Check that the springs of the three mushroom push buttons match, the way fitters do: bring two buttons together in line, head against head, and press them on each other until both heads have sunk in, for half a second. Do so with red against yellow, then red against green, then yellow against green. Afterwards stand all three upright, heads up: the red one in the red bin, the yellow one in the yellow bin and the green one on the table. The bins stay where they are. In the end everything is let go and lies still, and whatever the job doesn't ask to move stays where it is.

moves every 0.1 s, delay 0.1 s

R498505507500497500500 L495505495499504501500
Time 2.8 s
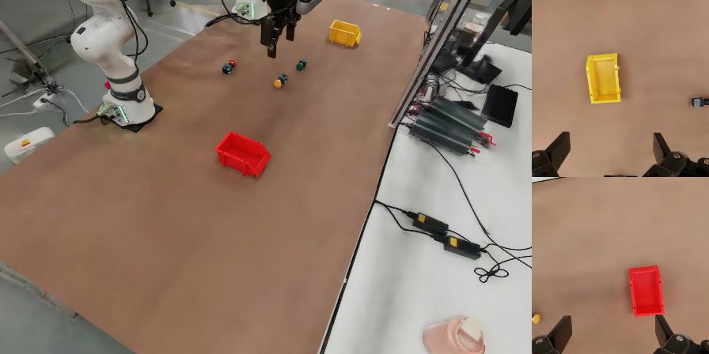C553 R517606435507600504447507416087e402551479 L621605652494600506453503412087e525551708

R496510514500494500500 L490511490497507501500
R493515522500493499500 L484517485497508501500
R492515523499493499500 L482518486497508501500
R491516523499492499500 L481517485497508501500
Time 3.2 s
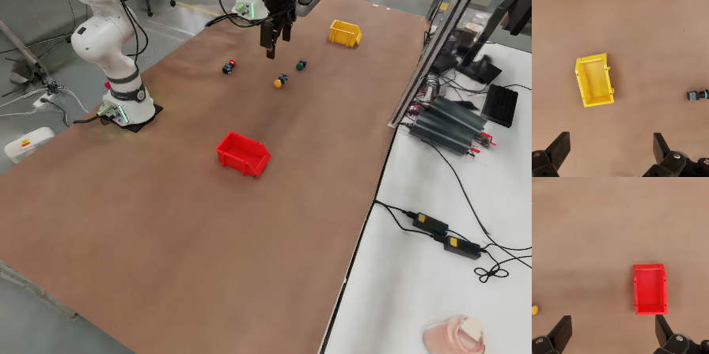C553 R515610441507600505454508412087e399549481 L617610647493600504445499417087e523550709

R492517523499492499500 L483518484496508501500
R492517522500493499500 L483518485496508500500
R492516523500493499500 L482518484496508500500
R493516523500493499500 L482518484496508501500
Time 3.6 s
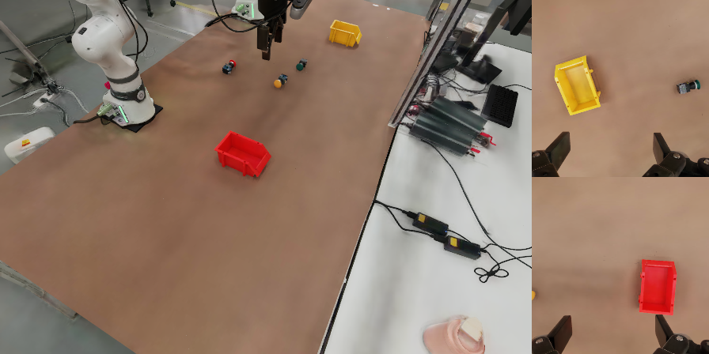C553 R512617451507600505464507407087e392548484 L610617640492600500435495424087e519549710

R493517523500493499500 L482518484497507501500
R492517523500493499500 L483518484497507500500
R492516524500493499500 L482518484496508500500
R492515524500493499500 L482517485496508500500
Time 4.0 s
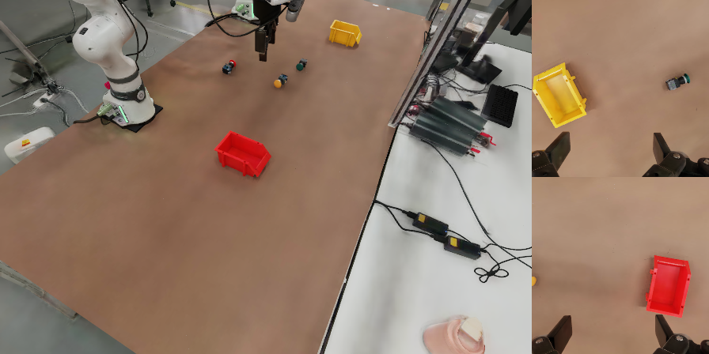C553 R508625462507600506476507403087e387547487 L601626632491599496425491434087e516548710

R493516524500493499500 L483518486496508501500
R493517523500493499500 L482518484496508500495
R493517523500493499500 L482518484496508500495
R492516523500493499495 L483518484497508500500
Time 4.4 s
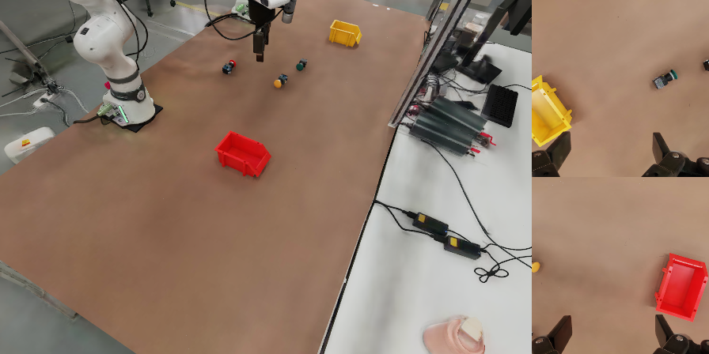C553 R505631471507600506485507401087e383547488 L595633626489599493419487443083e514548710

R492515524500493499495 L483518484497508500500
R492516524500493499500 L484518483496508500500
R492516524500493498500 L483518484496508500500
R492516523500493498500 L483518484496507500500
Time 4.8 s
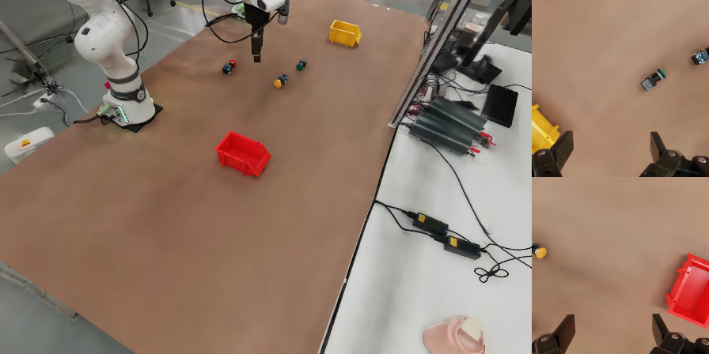C553 R502638481507600507496507400081e380547490 L588640619488599490412485455081e513548709

R492515523500493499500 L483518483496507500500
R492516523500493499500 L484519483496508500500
R492516523500493499500 L484519484496508500500
R491516523500493499500 L484518483496508500500
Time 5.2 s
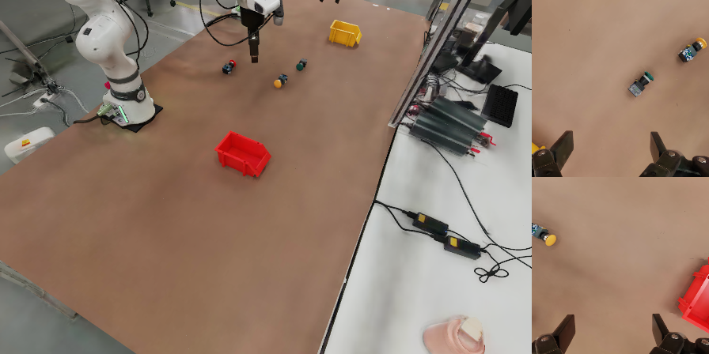C553 R498644491507599507507507400081e377547491 L581648612487598486408483466081e512548708

R491515524500493499500 L483518483496508499500
R492516524500493499500 L484518483496508499500
R491516523500493499500 L483519483496507500500
R492515523500493499500 L484519483496507500500
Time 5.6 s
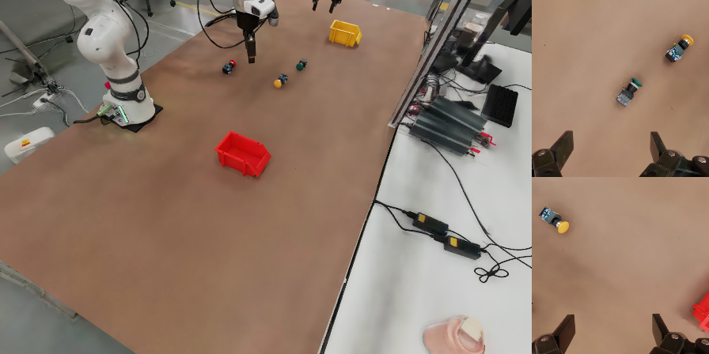C553 R495651501507599508518506402081e376547492 L574655605486598483404482479081e513548706

R492515523500493498500 L485519483496508499500
R491516524500493498500 L484518483496508499495
R490516524500493499500 L483518483496507499495
R491515523500493499495 L484518483496507499495
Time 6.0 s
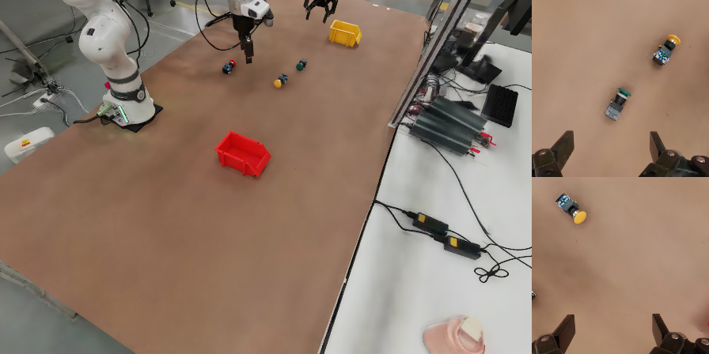C553 R490659512508599508530506405081e375547492 L566664597485597479402483492076e515550702

R492515523500493499495 L484519483495508499500
R491517523500493499500 L485518483495508499500
R491516523500492499500 L485519483496507499500
R492515523501493499500 L484518482496507499500
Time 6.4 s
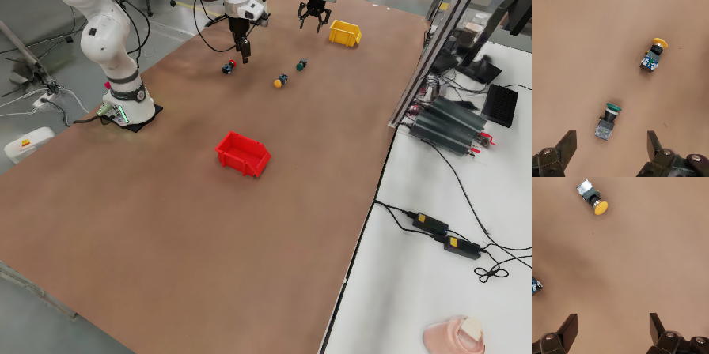C553 R486664521508599508539505408076e376547493 L560671591484596475401484504076e517551698

R492516523501493499500 L484518482496508499500
R491516523500493499500 L485518483496508499500
R491516524500493499500 L485519483496507499500
R491515524500493499500 L485519481495507499500
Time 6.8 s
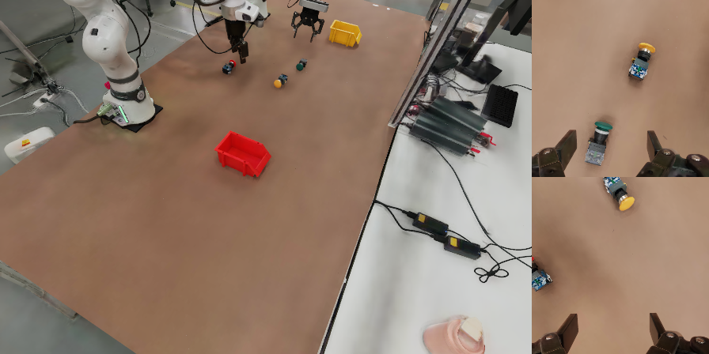C553 R482671530508599509549504413076e378547494 L553678584483595473402487516076e521554693

R491516523500493499500 L485519482495507498500
R491516523500493499500 L485518482496507498500
R491516524500493499500 L484518482496508498500
R491516524500493499500 L485518482496508498500
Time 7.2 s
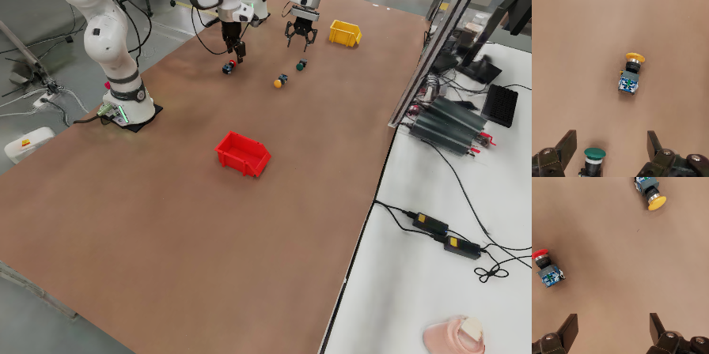C553 R478677540508599510558504419076e382547496 L546686577482593469404491528076e524558687

R491516523500493499500 L487519482496507498500
R491516523500493499500 L486519482496507498495
R491516522500493499500 L485519481495507498495
R491516523500493499500 L486519483495507498500
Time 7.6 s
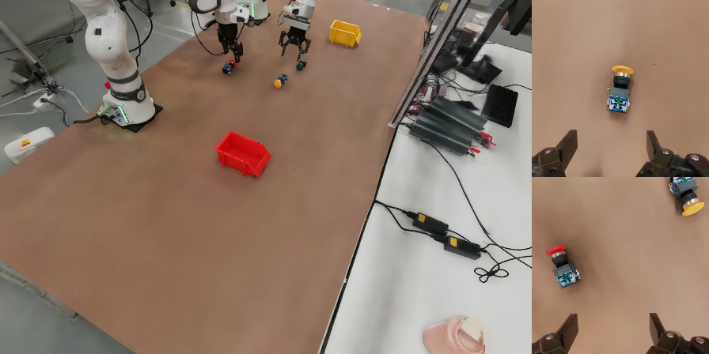C553 R474684550507599511567503426076e387548498 L540694570481592465408495539072e528563681

R491516523500493498500 L487519484496507498500
R491516523500493498495 L492516487497505499500
R491516523500493499495 L496513491498503499500
R492516522500493499500 L501506497
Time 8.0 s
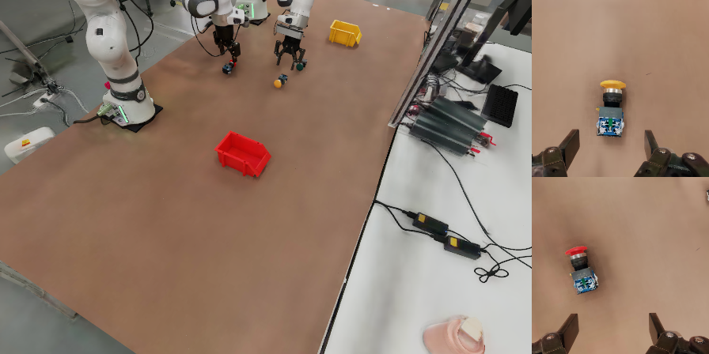C553 R469690560508599511575502433073e393549501 L535702564479590462412499547071e531569675

R494514521500494499500
R496510514500496499500 L501498499
R497508511500497499500
R497507510500497499500
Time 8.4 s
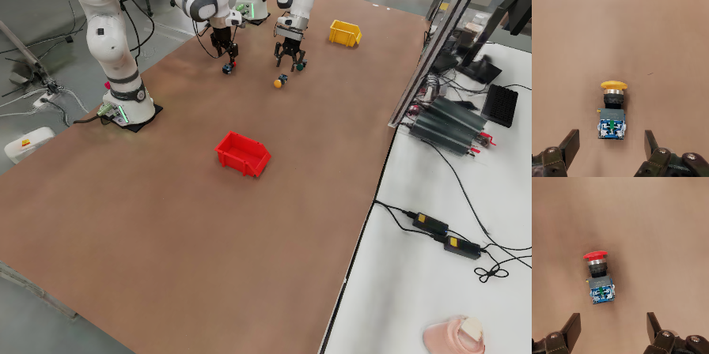C553 R466696567508599512580501440071e399551504 L535703563480590462412500548071e532570675

R496508511500497500500
R498507509500498500500
R500504507500498500500
R499505505
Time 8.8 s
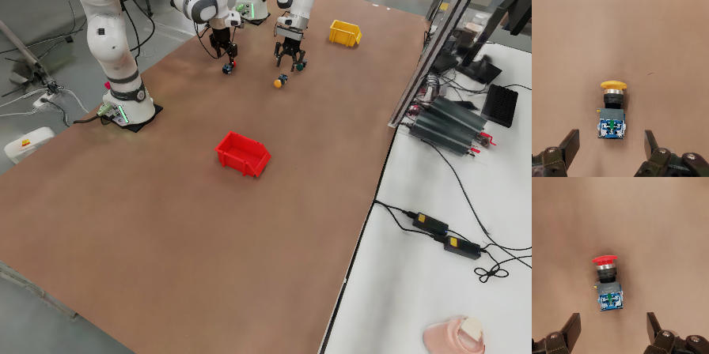C553 R465698571508599512582501443071e402552506 L535702563480590462412500548071e532570675

R500506503
R501508502500499499500
R502508502
R501505502
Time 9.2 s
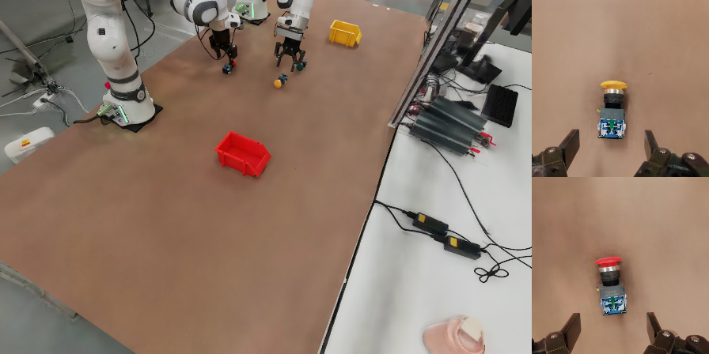C553 R464702572508599512583500445071e404553507 L535702563480590462412500548071e532570675

R502501501
hold
hold
hold
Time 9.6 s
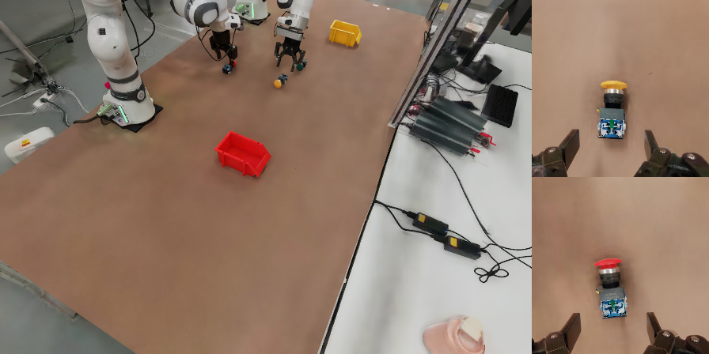C553 R465702572508599512583500445071e406554507 L535702563480590462412500548071e532570674

hold
R501508503500496500500 L499508497
R502515507500492500500 L499516493500501500500
R503524509500492500500 L498523489
R505526507500493500500 L497524487500501500500
R503520504500496500500 L497518490
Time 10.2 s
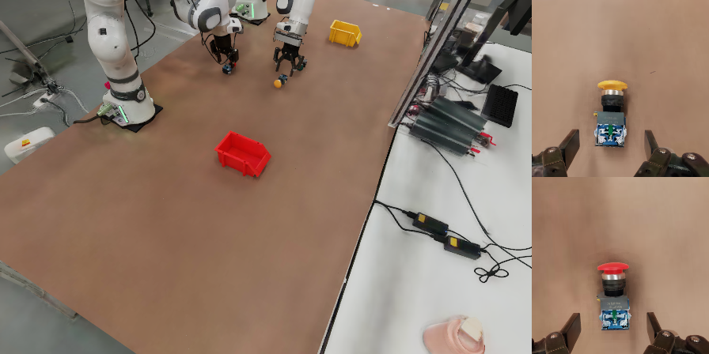C553 R465709574507599513588500453071e412557510 L534709561479590463413500549071e533574671

R502514503 L497512492
R502506501500500499460 L500505496499500500460
R501502501500500499460 L501502498499500500460
R501500501501500500460 L501500498499500500460
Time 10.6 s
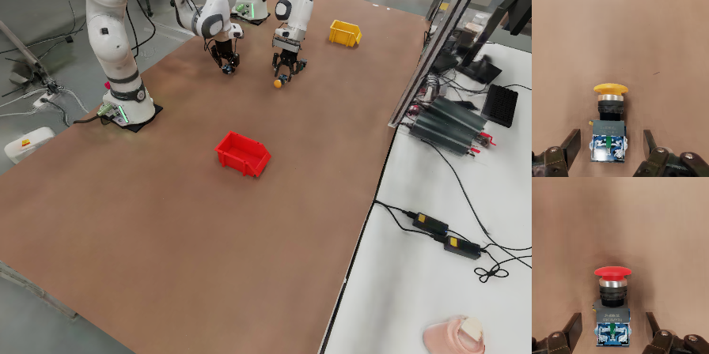C553 R466714575507599513589500455060e417560512 L533713559479591463413500549058e534578667

R500500500501500500460 L500500499500500501460
R500500500500500500460 L500501499500500501460
R499501500500500500460 L500501499500500500463
R500500501500500500465 L500501498499501500465
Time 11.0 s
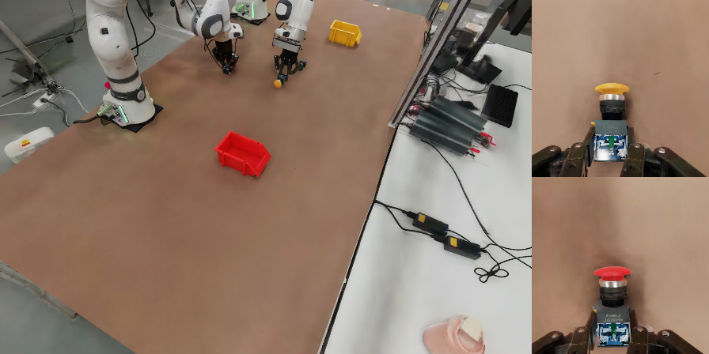C553 R466714575507599513589500455034e417560512 L533713559479591463413499549034e534578668

R500500501500500500466 L500501499500500500466
R500492501500500500466 L500492500500500500466
R500483501 L500484500
R505474496495505499490 L499474506505506502490
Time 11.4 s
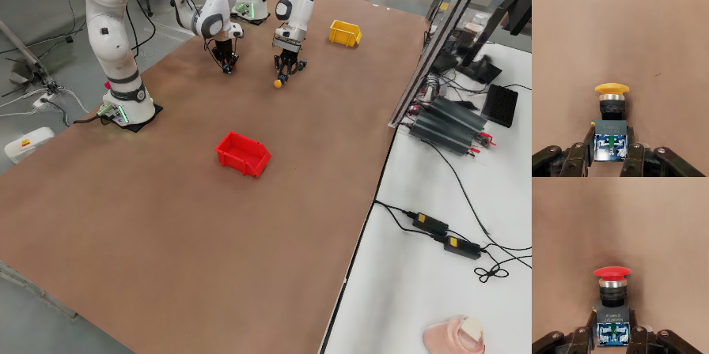C553 R466712576507599513589500455034e416559512 L533712558479590463413500549034e534577668

R509471490490511497490 L497471514510511504490
R515480489487513495490 L499479521512514506490
R521489487486513494490 L499490525511515506490
R526497483487514494490 L495499528510515507490
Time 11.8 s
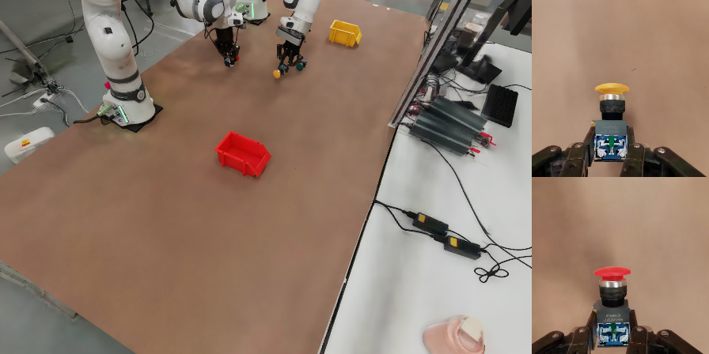C553 R470703572512599498581489443034e408556511 L532703565469593479422488562034e533572673

R527496484487514493490 L496496526510514508490
R524494486488513492490 L496494527510514509490
R524494486488513491490 L497495527509515509490
R525495486489512490490 L493496523508514510490
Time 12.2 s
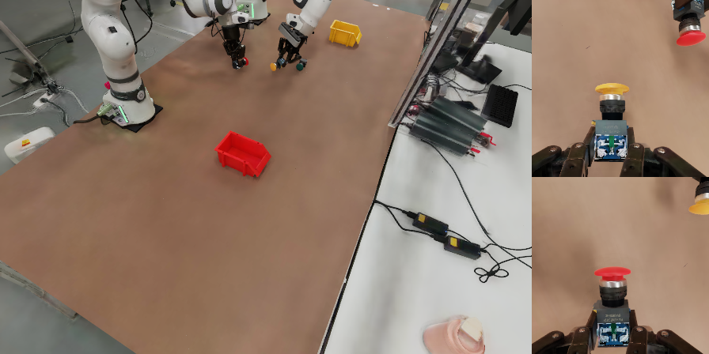C553 R480701566520595478566470431034e410558515 L530702577455589501440469574034e537574673

R522496487489510491490 L490496517508512509490
R516497492493507494490 L492496510505508506490
R513497497495506495490 L493497501502504503490
R514497499495505495490 L492498497
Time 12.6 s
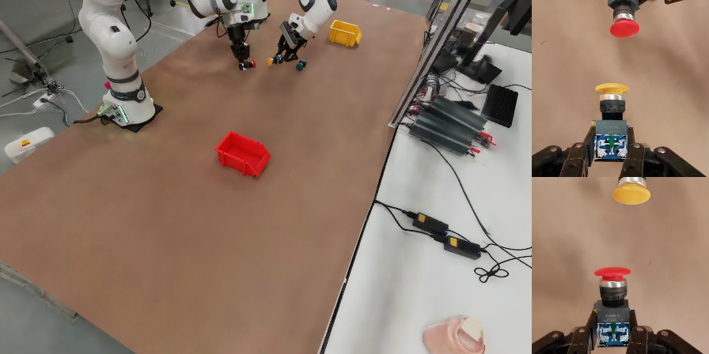C553 R488700562526589463553455428034e412561520 L527701583447583515455457578034e541579672

R512498501495505496490 L491498495501502501490
R509499502496504497490 L493499496
R509498499497503497490 L495498497
R506498499498502498490 L498498499
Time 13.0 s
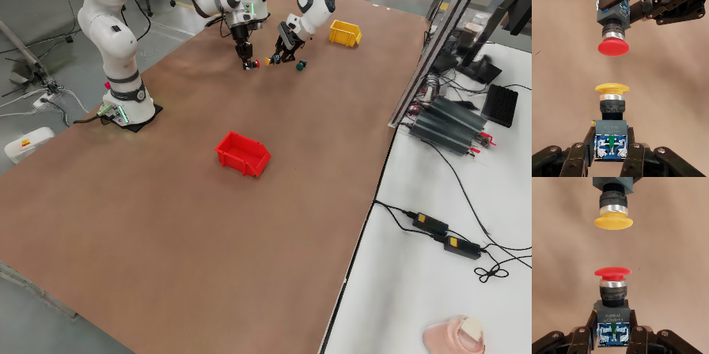C553 R492700562528586457546448427034e414564523 L524701582446583517457456579034e540580670

R505499501 L499498500
R506499502
R507499503
R504499502
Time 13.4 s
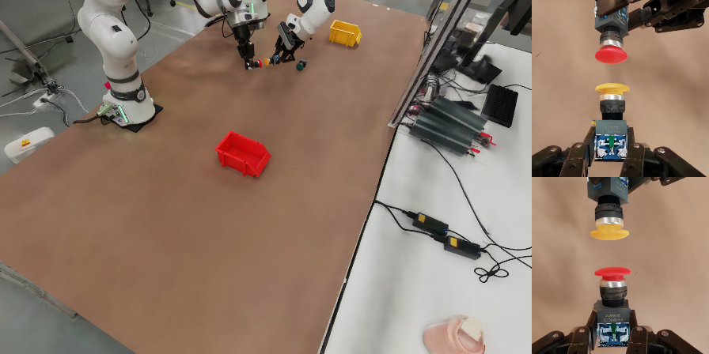C553 R494700563529585456544447427034e415565525 L524701581446583517457456579034e540580670

hold
R500498499
R500498499
R500498499
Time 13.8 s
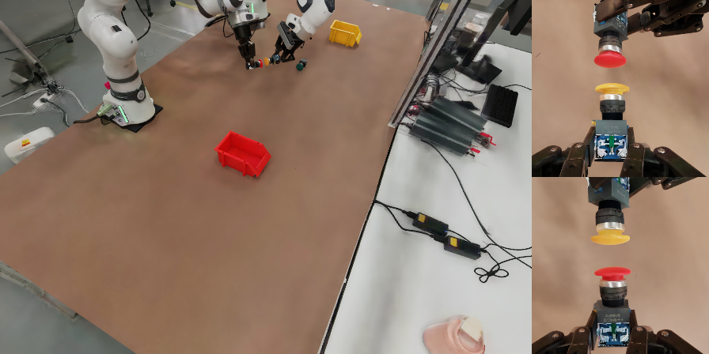C553 R495700563529585455544447428034e416565525 L524700582446583517457456579034e540580670

hold
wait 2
R502501502500500499490 L498500498500500501490
R504502504 L496500496
R506502505501500498490 L495500495500500502490
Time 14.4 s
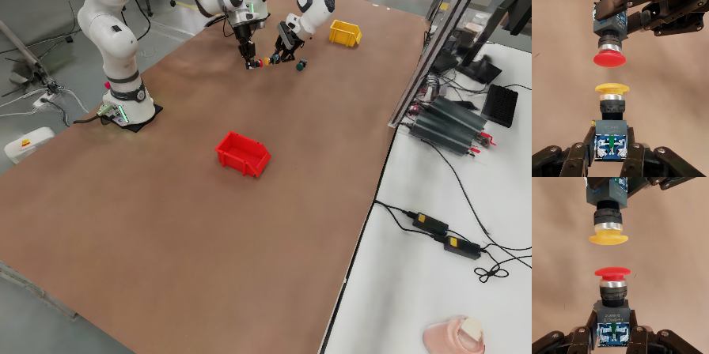C553 R495700563529585455544447427034e416565525 L524700581446583517457456579034e540580670

R506502504 L494500495
R506501503 L495500496
R506501503 L495500495
R506501504 L494500495
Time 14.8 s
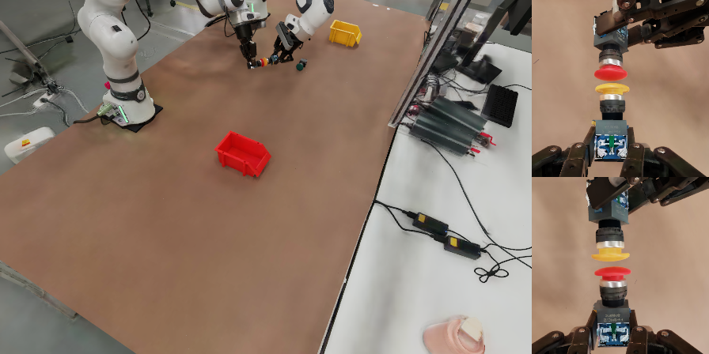C553 R497700565530585456543447427034e416566526 L522700580445582518458455579034e540581669

R506501503 L495501495
R506500503 L495500496
R505500503 L495500496
R504500502 L496500497
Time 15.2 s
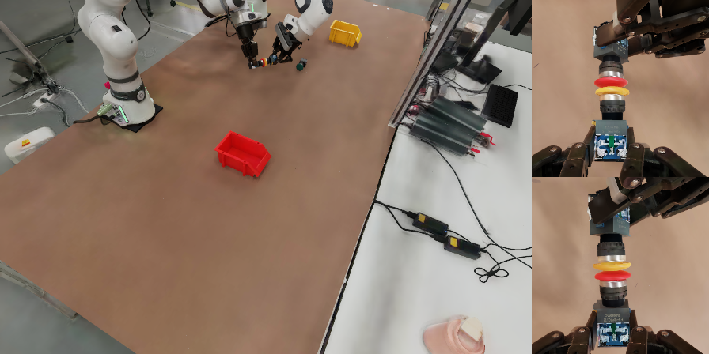C553 R498700566530585456543447427034e417567526 L521700580445582518458455579034e540581669

R503500502 L497501497
R503500502 L497501497
R502500501 L497500497
R503500502 L498500498
R503500502 L498500498
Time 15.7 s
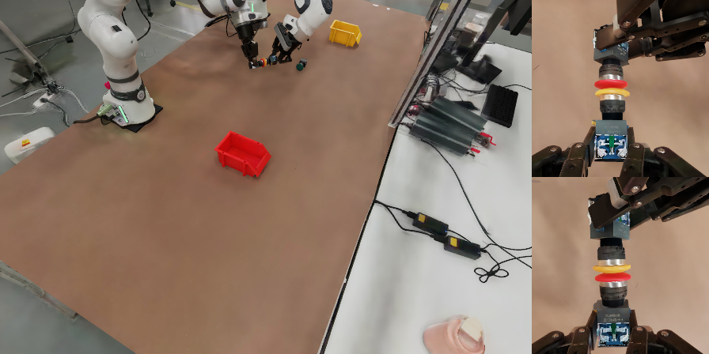C553 R498700566530585456543447427034e417567527 L520700579445582518458455579034e540581668

R503500502 L498500498
R502500502 L498500498
R502499502 L498499498
R502499502 L498499498
R502500502 L498499498
R502500502 L498499499
R501500502 L498500499
R501500502 L498500499
R493499497 L506500503
R485499492 L515500508
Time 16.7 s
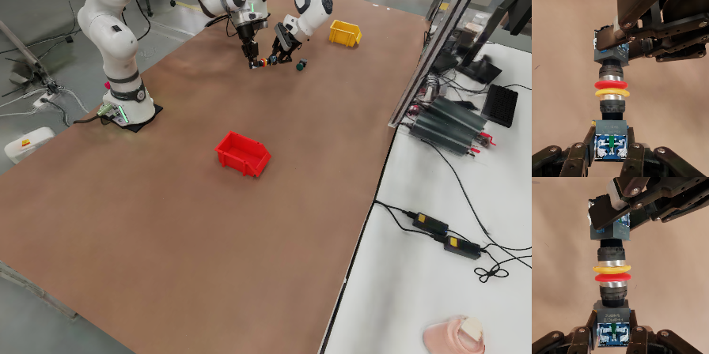C553 R499700566530585456543447427034e417567527 L520700579445582517458455579034e540581669

R483498490499498497490 L521501511495501500490
R487499490497496495490 L522501513492503498490
R507499499494493491490 L518504504487504496490
R521498504492491488490 L516506495484506495490
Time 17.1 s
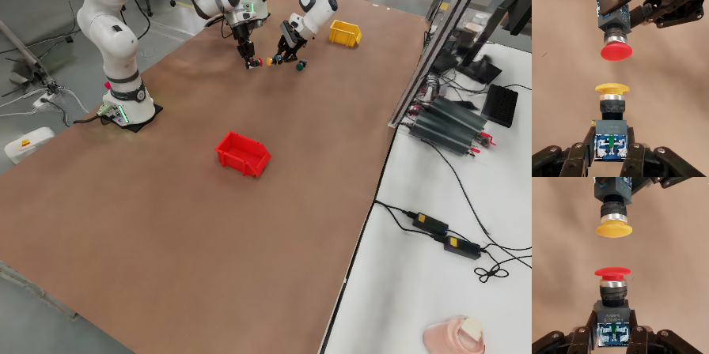C553 R495699564537582455544443431034e414565526 L527701581446584511459463583034e542579672

R529497508491491486490 L515512492483506494490
R527498508490492487490 L515514495483506494490
R524497506489492487490 L509517499484506493490
R522497505489492487490 L504520502485506494490
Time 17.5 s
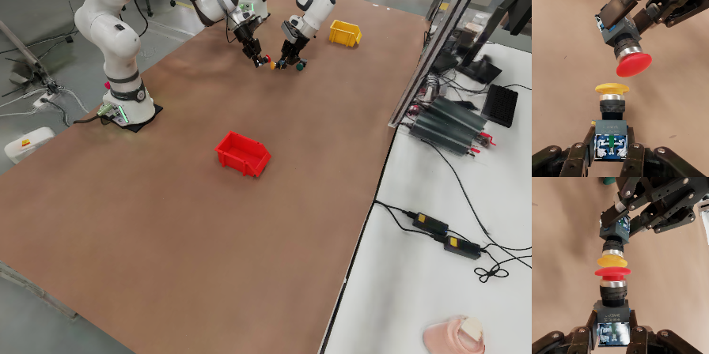C553 R507697567557567452540427445034e415569532 L532706577454588494465488593034e543577676

R510499502494495492490 L502519504491504496490
R502500499498499497490 L503515503497501498490
R499499497 L504509501
R498500497 L504507501
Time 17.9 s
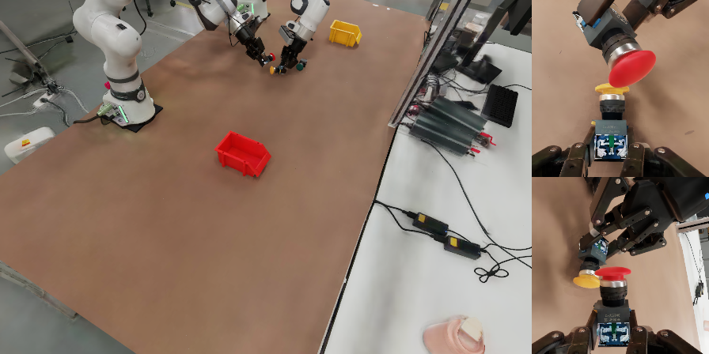C553 R512697569566557451535419453034e415573536 L532712577457589485468500595034e545577677

R497501498 L503505502
R497501498 L503502502
R498501498 L504502502500501499536
R498500498 L504503503500501499536
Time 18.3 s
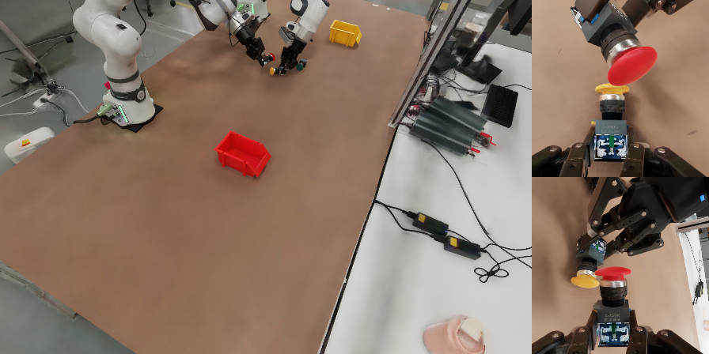C553 R511697569566557451535419453034e415573536 L532713577457589486468500595034e545578677

L504503502500501499536
L503502503500501500528
L503501502500500500518
L503501503501500499509
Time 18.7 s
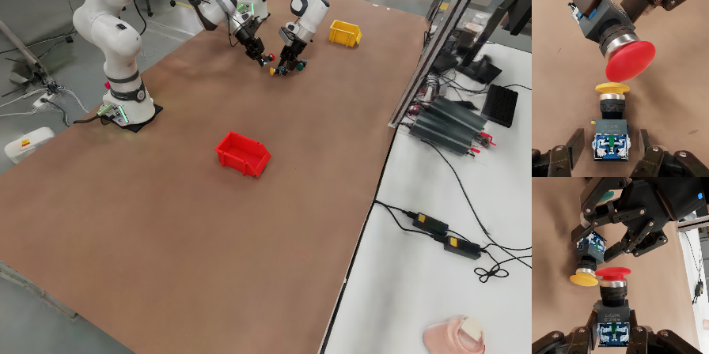C553 R511697568566557451535419453034e415573536 L533714577457589485468500595070e545578677

L505493503
L508485504
L513476505505496497500
L514474507509492495500
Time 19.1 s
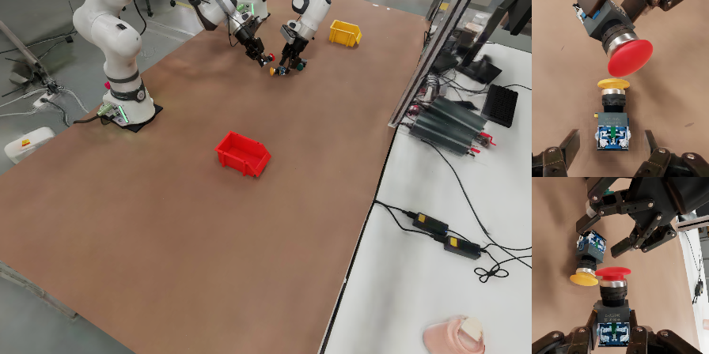C553 R511697568566557451535419453034e415573536 L535710578459590486467499594070e544576678

L513480507512490492500
L513487507513488491500
L516494509512488491500
L517496509512488490500
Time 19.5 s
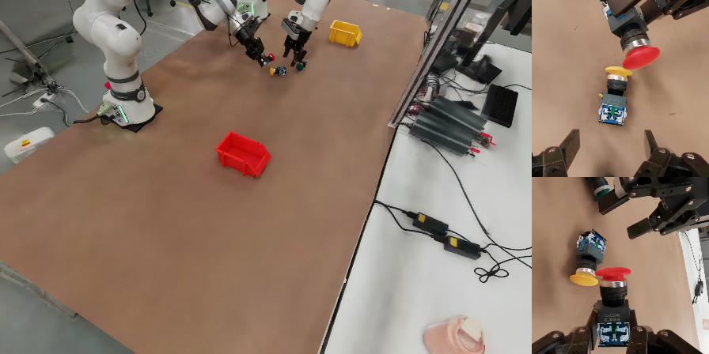C553 R511697568566557451535419453034e415573536 L541702581469595496452488587070e536570678

L517496510511488490500
L517496509511488489500
L518497510510487489500
L518497510510487489500
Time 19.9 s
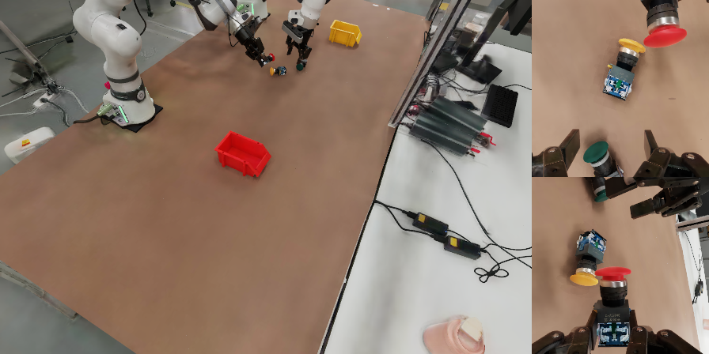C553 R511697568566557451535419453034e415573536 L547701585483598507435483574070e531568676

L517497509509488489500
L518497510509488488500
L518497509509487487500
L516498509508488488500
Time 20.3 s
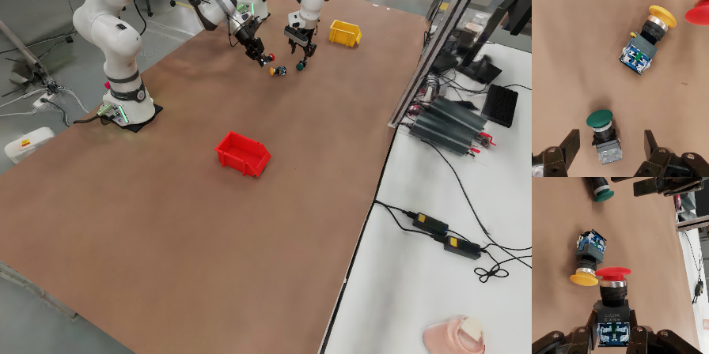C553 R511697568566557451535419453034e415573536 L554700589497598519420486558070e527568673

L510499504505493492500
L509500504503494493500
L510501506504493492500
L510501506504493492500
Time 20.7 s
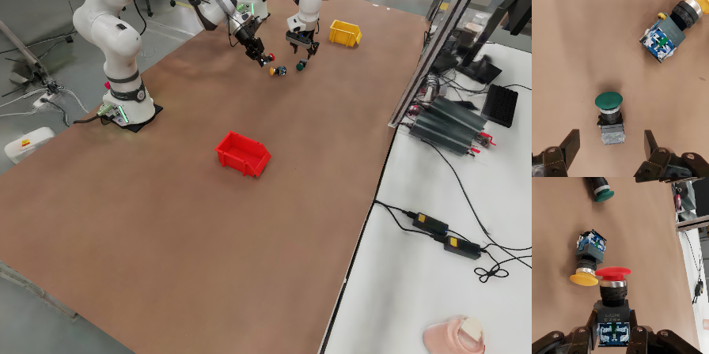C553 R511697568566557451535419453034e415573536 L559699592506596526412493547070e525569671

L506501502503495495500
L505503502502497497500
L504505503501498497500
L502507503501498497500
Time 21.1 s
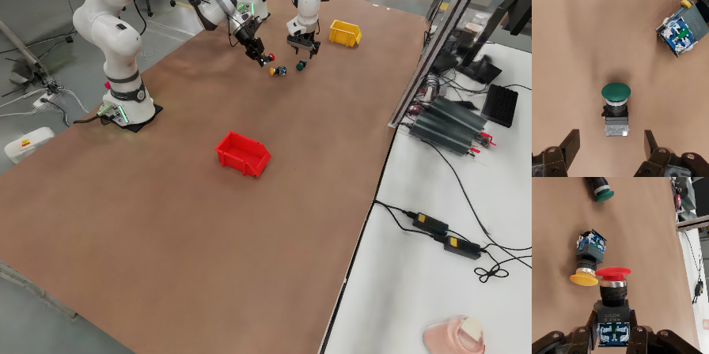C553 R511697568566557451535419453034e415573536 L561700593511595531409497541070e524571669

L502506502501498497500
L502503501
L502500500
hold
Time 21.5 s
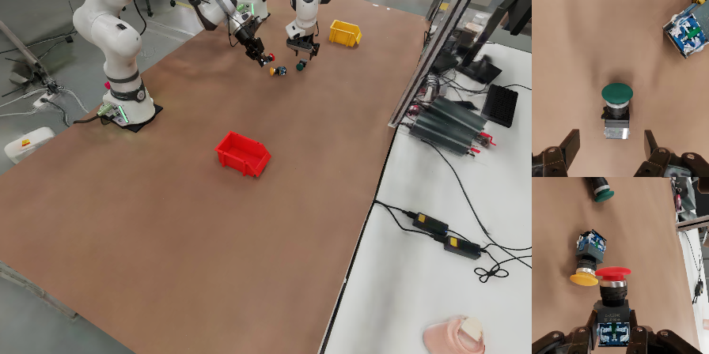C553 R511697568566557451535419453034e415573536 L561702593513594532408500539070e524572668

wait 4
L499508504
L498516507
L500524509500501500500
L503526508
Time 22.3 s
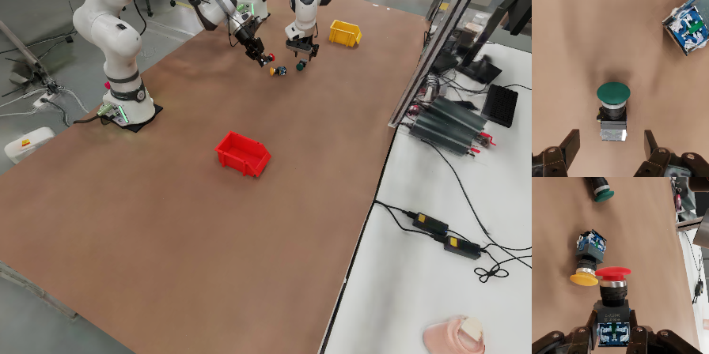C553 R511697568566557451535419453034e415573536 L561706596513594532408500539070e524572667

L504520505
L503515503
L501507501499501500460
L500503501499501500460
